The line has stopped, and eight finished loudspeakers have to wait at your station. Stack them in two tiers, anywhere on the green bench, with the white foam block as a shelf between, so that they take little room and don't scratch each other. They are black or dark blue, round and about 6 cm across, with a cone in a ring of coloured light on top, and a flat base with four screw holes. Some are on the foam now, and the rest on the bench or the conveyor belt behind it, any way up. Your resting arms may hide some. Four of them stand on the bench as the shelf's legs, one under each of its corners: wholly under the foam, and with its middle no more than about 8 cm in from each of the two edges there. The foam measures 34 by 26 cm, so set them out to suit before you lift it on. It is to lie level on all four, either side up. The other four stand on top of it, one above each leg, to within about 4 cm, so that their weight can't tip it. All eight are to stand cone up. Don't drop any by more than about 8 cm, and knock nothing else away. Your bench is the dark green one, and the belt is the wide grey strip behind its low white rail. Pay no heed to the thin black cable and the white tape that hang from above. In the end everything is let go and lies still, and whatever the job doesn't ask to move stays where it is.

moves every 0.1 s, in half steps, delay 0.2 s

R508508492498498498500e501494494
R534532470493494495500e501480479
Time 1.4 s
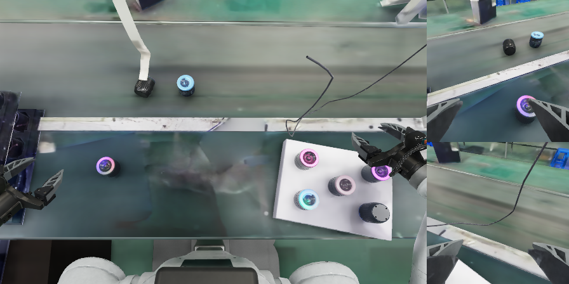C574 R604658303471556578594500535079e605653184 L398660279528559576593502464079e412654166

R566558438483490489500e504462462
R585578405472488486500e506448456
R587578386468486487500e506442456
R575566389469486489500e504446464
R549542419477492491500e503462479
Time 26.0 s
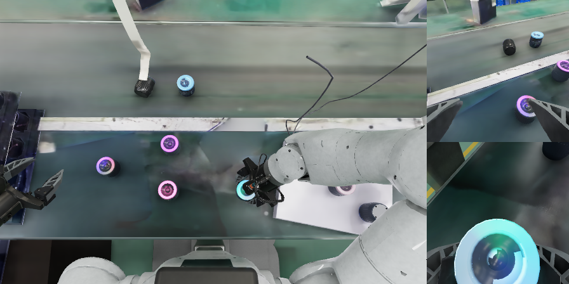C574 R526698265457587475450500587057e575569261 L398660279528559576593502464079e412654166

hold
R498518500
R498536500
R502534498
R502520498
R500510500500498500522
R500504502500498500522
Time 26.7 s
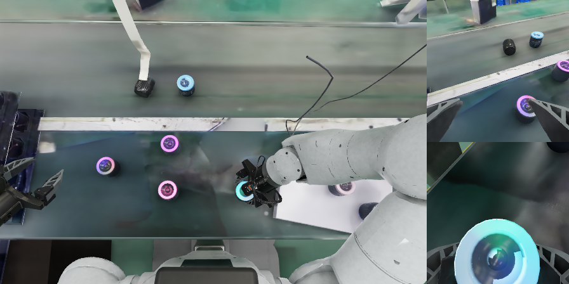C574 R526703265457587475451500587057e574572264 L398660279528559576593502464079e412654166

R498500502502500500518
R500500502
hold
hold
hold
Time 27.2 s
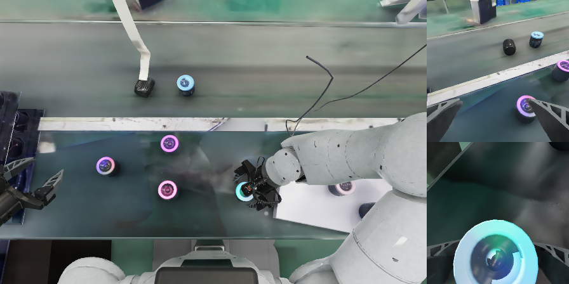C574 R526704265457587475450500587078e574572264 L398660279528559576593502464079e412654166

R505468505
R508436506
R509420510
R511420512
R511420512
R511418512
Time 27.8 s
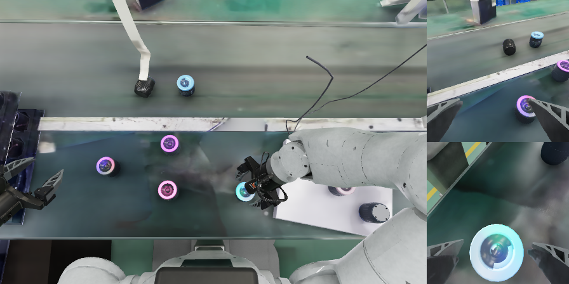C574 R527692265457587474450501586078e575564256 L398660279528559576593502464079e412654166

R506450509
R501484506
hold
hold
hold
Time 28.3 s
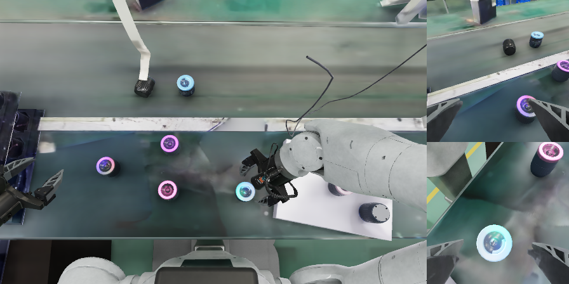C574 R529680267457587475450500587078e576557245 L398660279528559576593502464079e412654166

hold
R514502507500506498500e502500498
R555508524503520487500e503494487
R608512543506538472500e504486472
R655510549508554461500e503482460
R689500539507564457500e503480452
R705488517507568457500e502478446
R700480496505568460500e502480446
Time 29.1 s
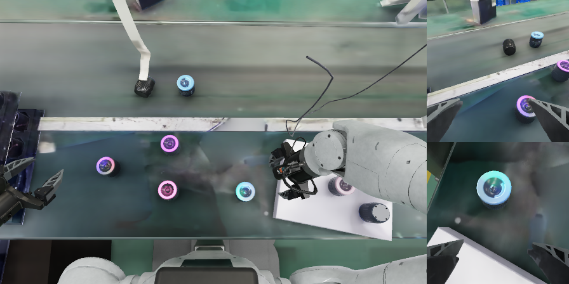C574 R554683274471595489479504598078e577554239 L398660279528559576593502464079e412654166

R675474477503564467500e503484450
R638476469502552475500e501488459
R584482475500532484500e500492473
R535492490501512494500e499496488
R508496500
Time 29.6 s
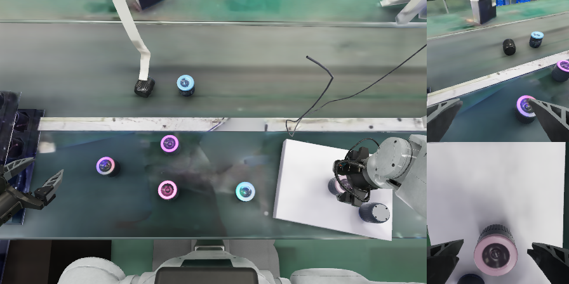C574 R596679271498600500531501595078e578550228 L398660279528559576593502464079e412654166

hold
R502498502
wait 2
R504518499
R505538497
R502562489
